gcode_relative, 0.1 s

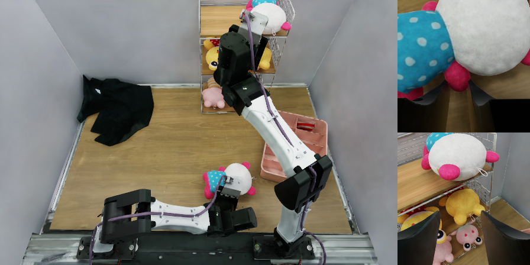R 497 -181 457, 87 -50 2, -49 -86 -11, 53. L 172 -116 48, 84 -19 -52, -24 -97 -5, 20. Camera -97 -38 907, 54 2 -84, 0 -100 -2

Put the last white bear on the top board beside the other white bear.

T1 G91 G1 X0.0 Y0.0 Z0.0 A0.0 B0.0 C0.0 S53.6
T2 G91 G1 X24.5 Y13.2 Z1.8 A0.2 B0.0 C-4.2 S8.2
